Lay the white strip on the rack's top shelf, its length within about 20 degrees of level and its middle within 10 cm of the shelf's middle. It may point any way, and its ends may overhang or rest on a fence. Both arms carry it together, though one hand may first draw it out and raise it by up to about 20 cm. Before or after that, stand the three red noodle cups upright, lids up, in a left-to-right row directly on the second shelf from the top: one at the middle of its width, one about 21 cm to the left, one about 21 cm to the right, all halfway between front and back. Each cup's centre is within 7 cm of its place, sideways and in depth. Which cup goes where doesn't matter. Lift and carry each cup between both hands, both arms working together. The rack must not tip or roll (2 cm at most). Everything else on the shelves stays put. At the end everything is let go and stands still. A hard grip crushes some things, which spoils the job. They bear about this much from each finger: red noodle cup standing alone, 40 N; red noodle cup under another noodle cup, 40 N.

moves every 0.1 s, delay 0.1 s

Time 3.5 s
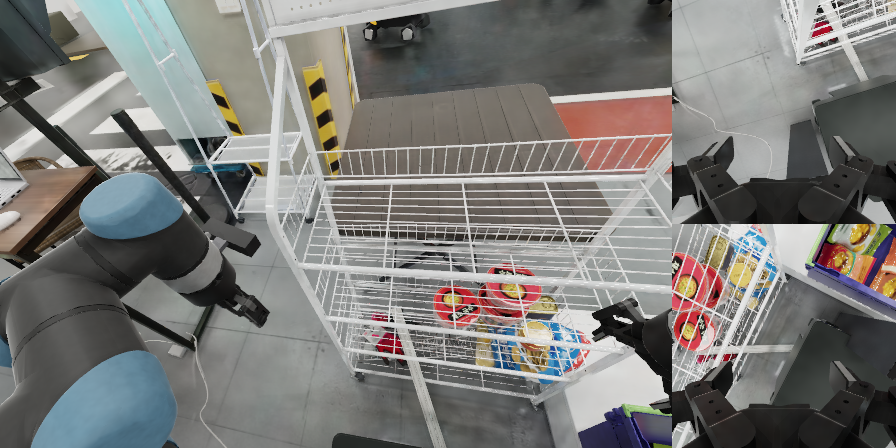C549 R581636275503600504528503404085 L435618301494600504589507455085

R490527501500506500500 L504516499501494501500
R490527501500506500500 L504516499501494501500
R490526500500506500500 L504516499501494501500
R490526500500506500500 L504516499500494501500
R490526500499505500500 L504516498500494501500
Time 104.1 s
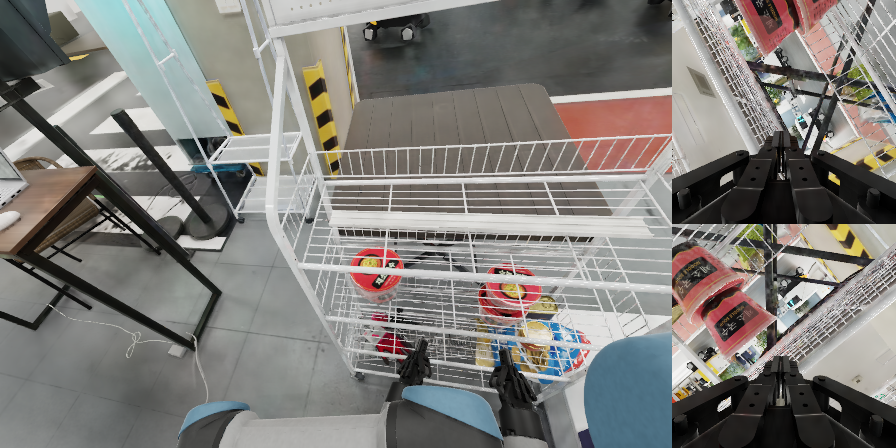C549 R564696298516507598426435517002 L520698308547506588454587519001

R520512504 L515512511504500504499
R520511505501502499498 L516511512504500504499
R521511506 L516512513504500504499
R521511507 L517512514504500504499
R521511508501502499498 L517512515504501505499
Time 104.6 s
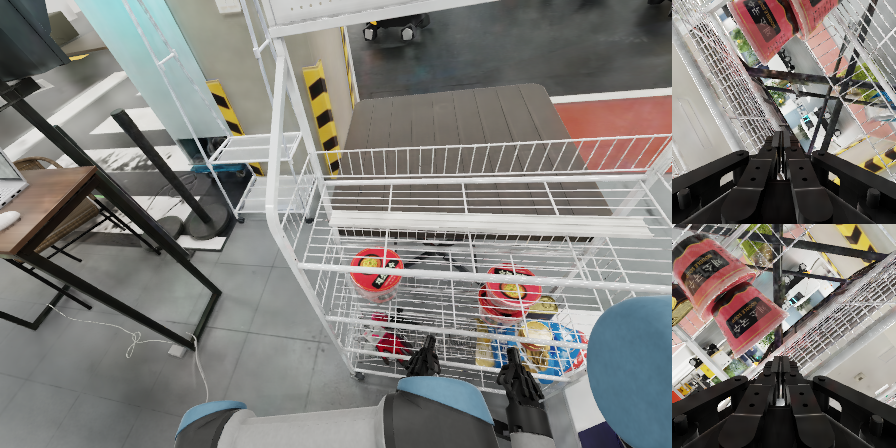C549 R570699299518506598426435518002 L525701311548504588452585523001

R522511508 L517512515504501505499
R517509507 L512510512503501504499
R518508508501502499498 L512510512503500504499
R518508508 L513509513503500504499
R519508509501502499498 L514510514503500504499
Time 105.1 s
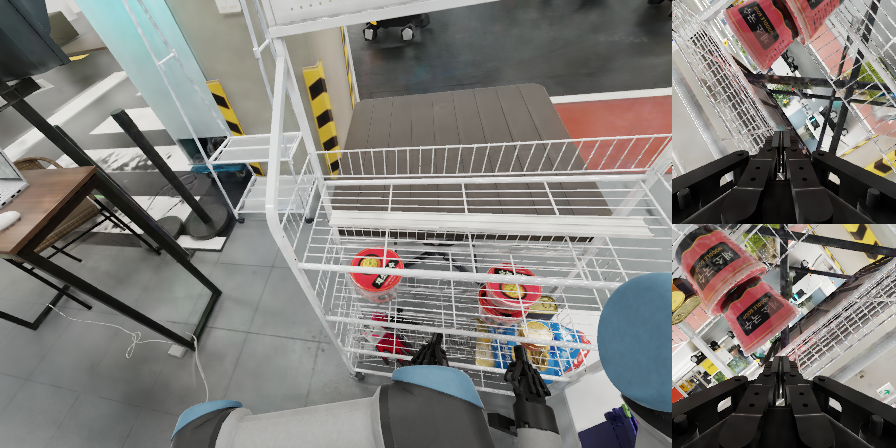C549 R575701301519505598426435518002 L530703314549502587449582526001

R521509510 L516510515504500504499
R522509511501502499498 L516511516504501505499
R522510511502502499498 L516511516504501505499
R522510511502502499498 L516511517504501505499
R522510511502502499498 L517511517503501505499
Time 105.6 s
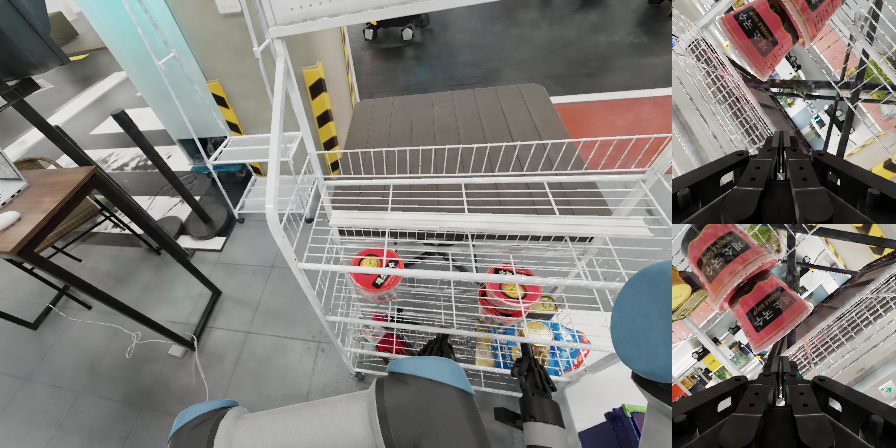C549 R581703304521504598426436518002 L536705318550501587447579530001

R519508509 L513509514503500504499
R519508509 L513509514503500504499
R519508509501502499498 L513509514503500504499
R520508510 L514510515503500504499
R521509511501502499498 L515510516503500505499
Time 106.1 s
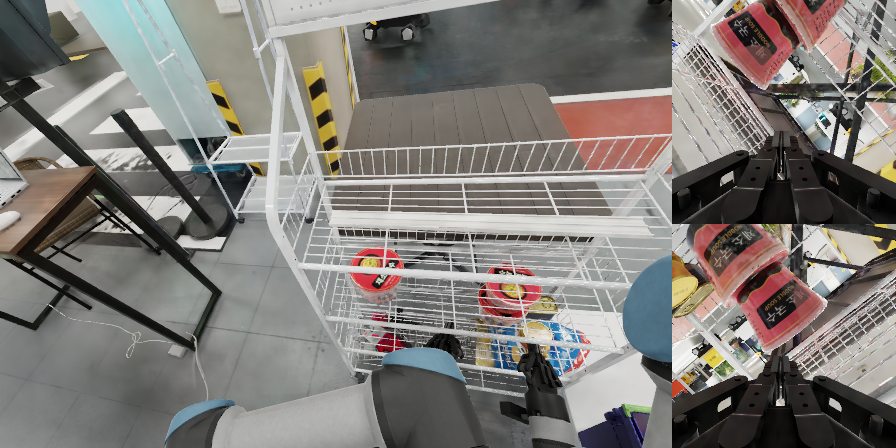C549 R586706307522503598425436519002 L541706322551499586445576533001

R522509511 L515510516503500505499
R521509511502502499498 L515510516503501505499
R520508510 L514510515503501505499
R519508509 L513509514503501504499
R518507508 L511509513502500504499
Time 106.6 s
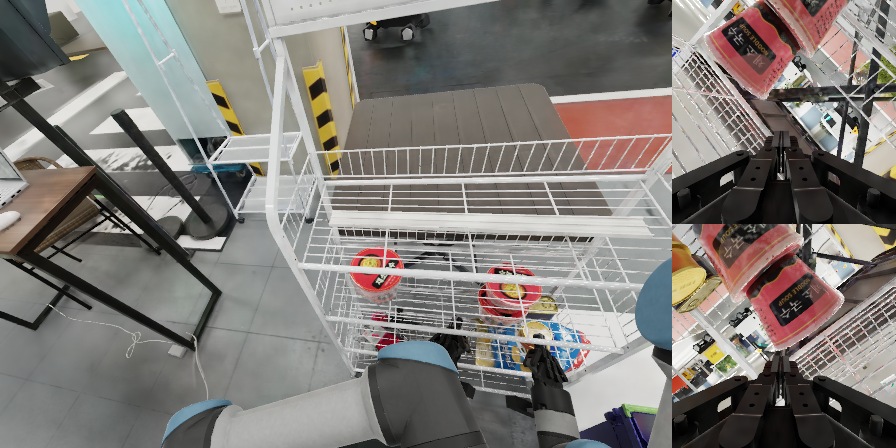C549 R592708309523501597425436519002 L546708326552499586442573536001

R515506507501502500498 L509508512502500503499
R514506506 L507508511502500503499
R513505506 L506508510502500503499
R512505506 L506508510501500503499
R511505506501501499498 L505507509501500503499
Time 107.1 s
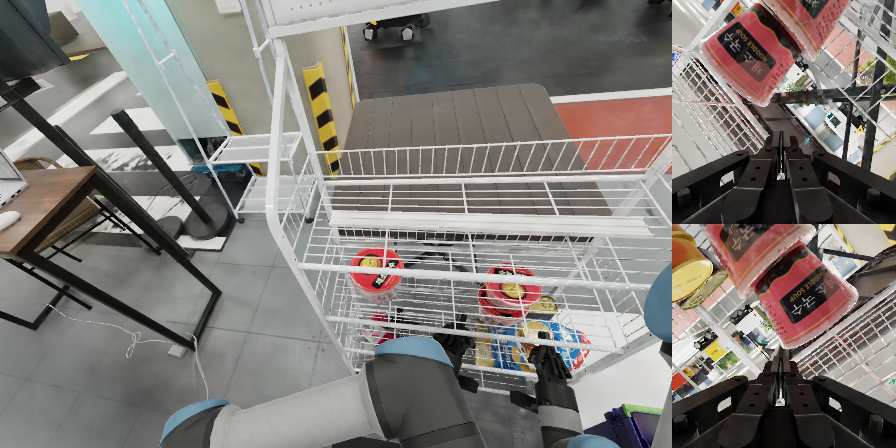C549 R595709311525500597425436519002 L550709329552498585441571538001

R510505505 L505507509
R510505505 L504507508
R509504504 L503507507501499502499
R509504504 L503507507
R508504503 L502506506501500503499
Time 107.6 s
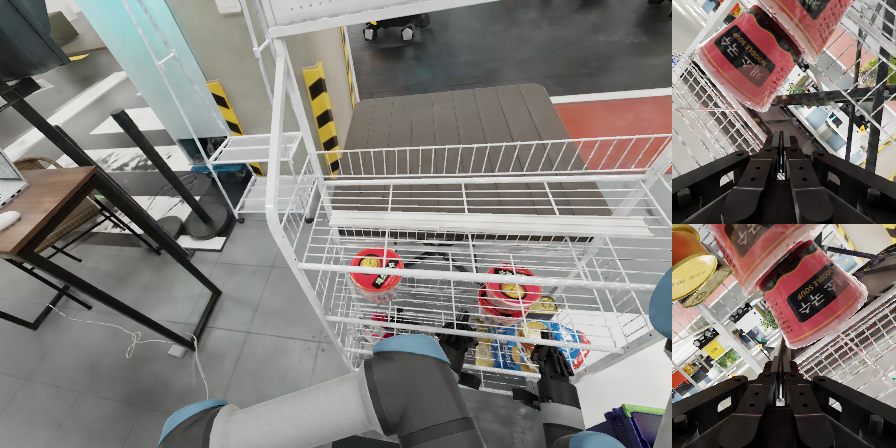C549 R598710313525499597425437519002 L552710330553498585440570539001

R508503503501501500498 L502506506
R507503503 L501506506
R507503503 L501506506
R506503503 L500506506
R506503502 L500506505
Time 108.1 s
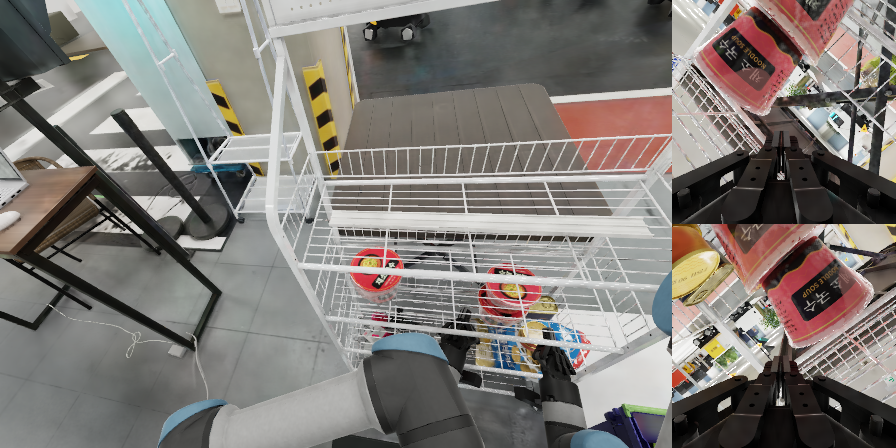C549 R599710313525498597425437519002 L554710331553498585439569540001

R506503502 L500506505501499502499
R506503502 L500506505
R506503502 L500506505
R506503502 L500506505
R506503503500501500498 L500506505
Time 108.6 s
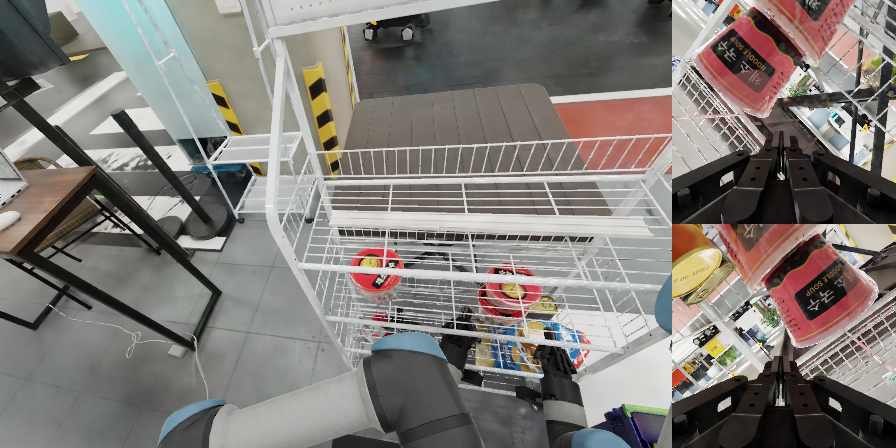C549 R600711314525498597425437519002 L555710332553497585439568541001

R506503503 L500506505
R505503502 L500506505501500502499
R505503502 L499506505
R504503501 L498506504
R504503501 L497506503
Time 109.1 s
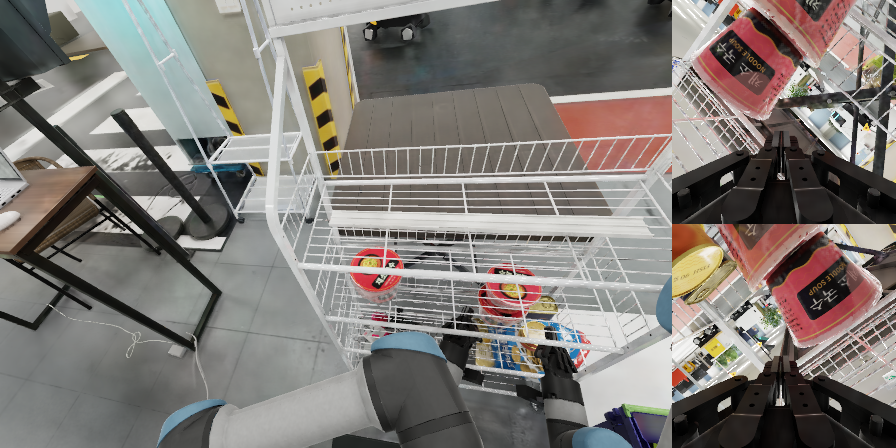C549 R601711315526498597425437519002 L556710333553497585439567541001

R503503500 L497505503
R503502500 L497505503
R502502500 L497504503
L498503502
L498502501
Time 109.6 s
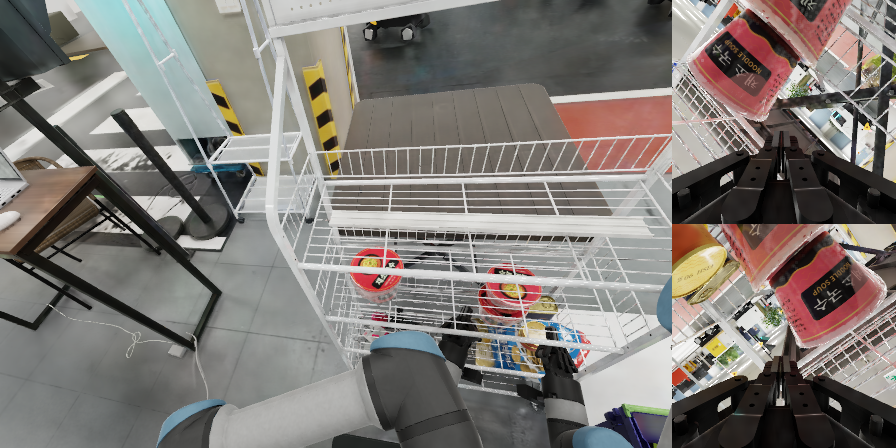C549 R602712315526498596425437519002 L555711333553497585438567541001

hold
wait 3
R501499506 L504500504
R503499511 L507500509
R504500517 L511500514499500499499
R505499521 L513500518
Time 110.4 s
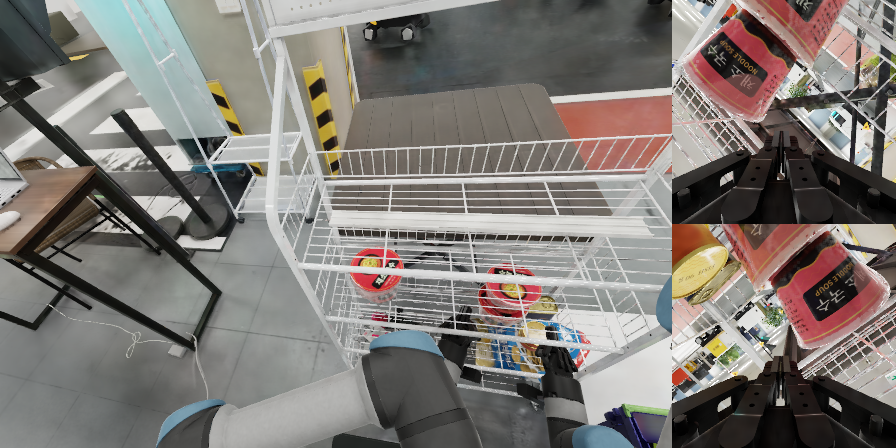C549 R602712316526498596425436519002 L555712335553497585438566541001

R506499523500501500498 L514501520
R506499524 L514501520
R506499524 L514501521
R506499524 L514501521
R505499520 L512501517
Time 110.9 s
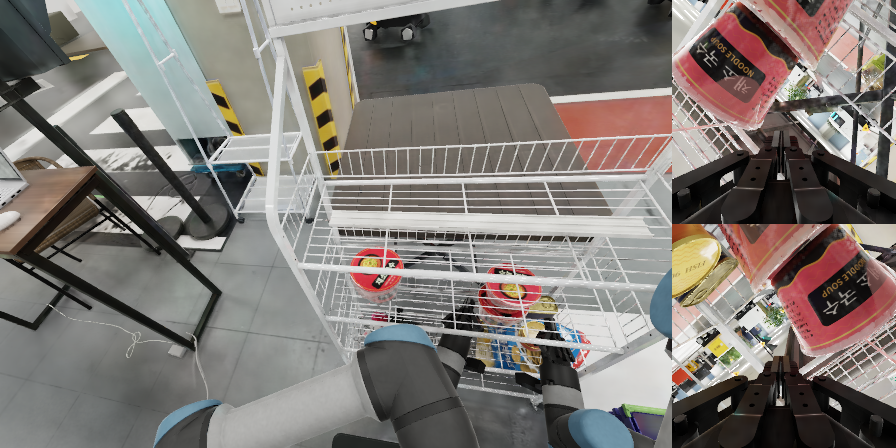C549 R604712322527499596426436520002 L559712340553498585438567541001

R505498520 L512500517
R505498521 L513500517
R505498522 L513500518
R505498524 L514500519
R504498524 L514500519
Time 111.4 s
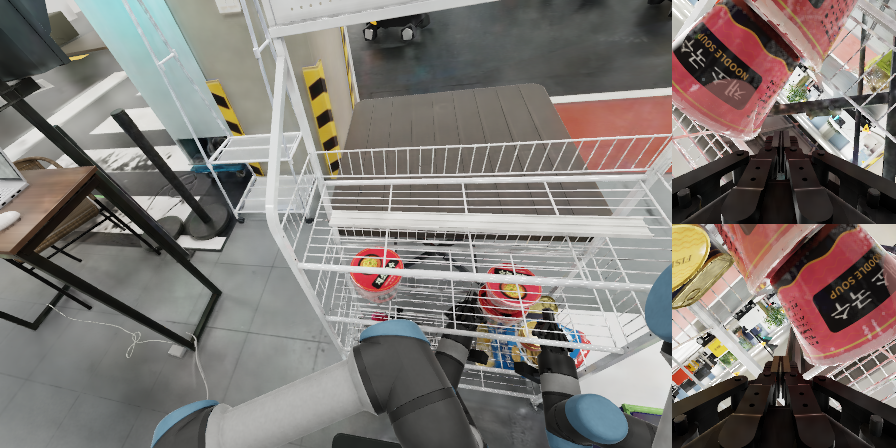C549 R606713328527499596426436520002 L563712345553498585438567541001

R504497524 L514500519
R504497522 L513500518
R503497519 L511499515
R502497517 L510499513
R502497515 L510499511
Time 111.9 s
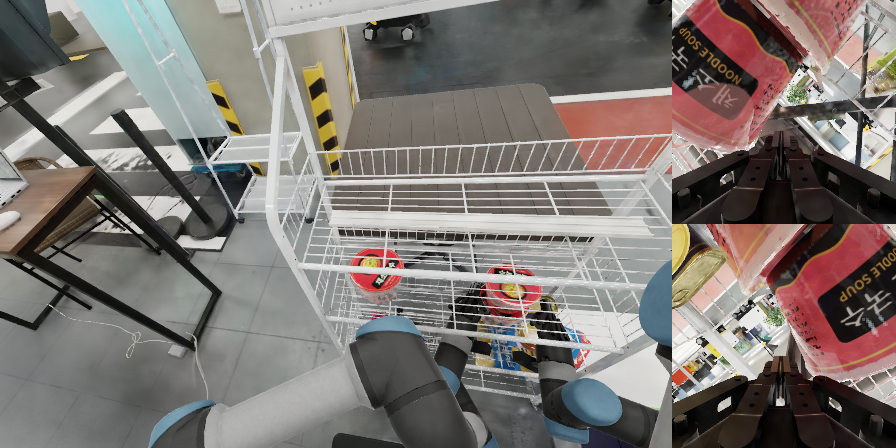C549 R607713334527499596426436520002 L567712351553498585438567541001

R499498512 L509500507
R497498510 L508500504
R495498507 L508500501
R494498506 L508500499
R493498505 L508500498
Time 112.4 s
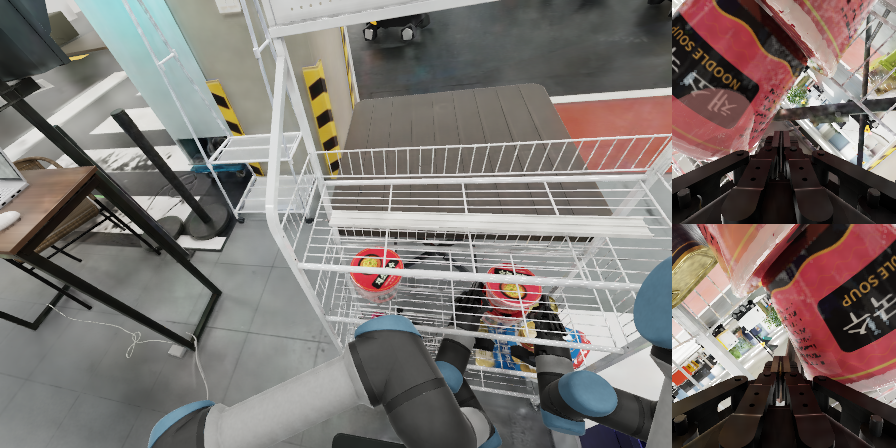C549 R607713337527499596426436520002 L569712353553498585438567540001

R493498505 L508500497
R494498504 L507500496
R495498503 L506500496
R496498502 L505499497
R497498502 L505499497
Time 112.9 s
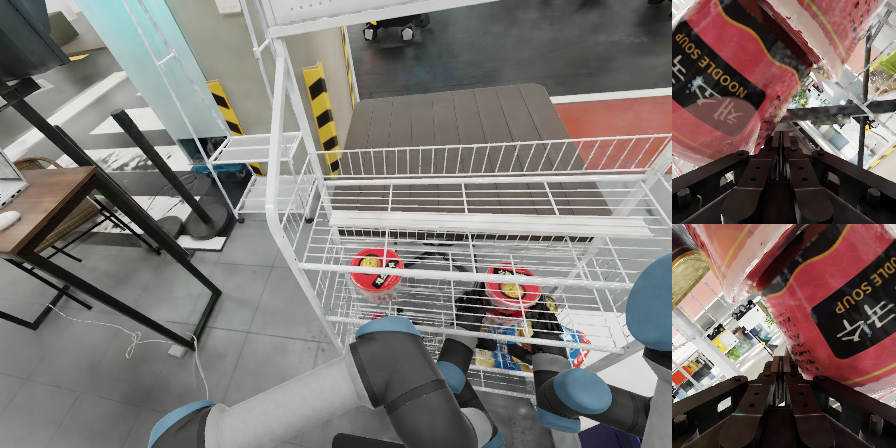C549 R606713338528499596426436521002 L570713353553498585438567540001

R497495502 L505497497
R497493502 L504494497
R497487500 L504489495
R496482498 L503483493
R496483497 L504482493
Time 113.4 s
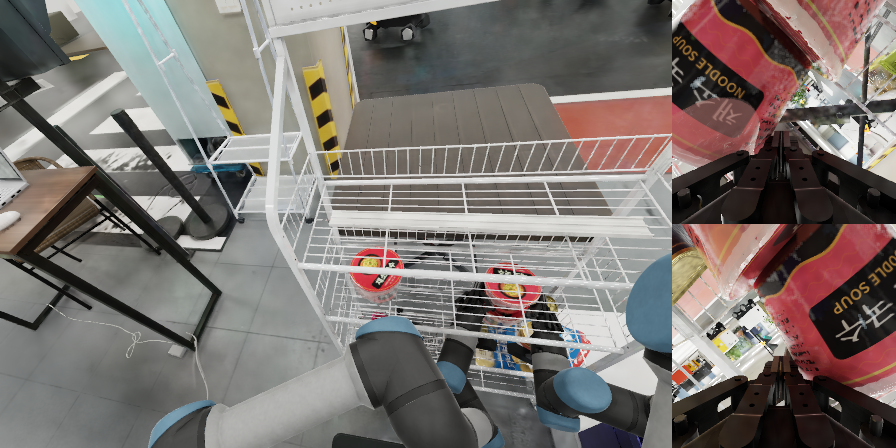C549 R606712338528499596426436521002 L570712353552498585437567540001

R496486497 L504483494
R496491498 L504487495
R497494499 L504489496
R497496500 L505491496
R497498500 L505492497
